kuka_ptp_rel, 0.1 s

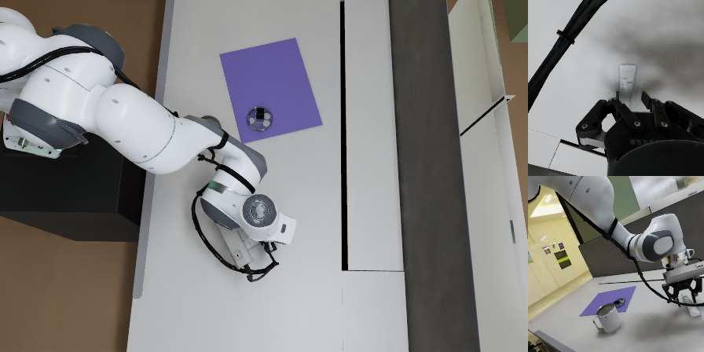R joints -27 49 1 -101 2 149 -57, 575 -279 25, -3 2 -100, -46 89 3, 55. Camera 591 -474 1210, -1 29 -96, 100 1 0

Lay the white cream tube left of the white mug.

PTP_REL {A1 0.04, A2 -0.16, A3 0.00, A4 -0.18, A5 0.01, A6 0.05, A7 0.04}
GRIP(54.4)
